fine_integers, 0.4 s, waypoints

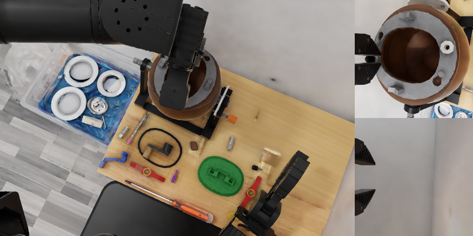R 383 -225 200, 86 -11 50, 47 -17 -86, 44. L 514 105 215, 43 5 -90, -14 99 -1, 12. Camera 211 -4 884, 21 9 -97, 42 -91 0
38311,-22480,19968,-8388,8539,-16190,4370,51411,10491,21545,-1930,26910,317,1206

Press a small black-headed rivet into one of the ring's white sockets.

38314,-22476,19968,-8384,8541,-16198,4422,51370,10541,21165,-1844,27011,306,3042
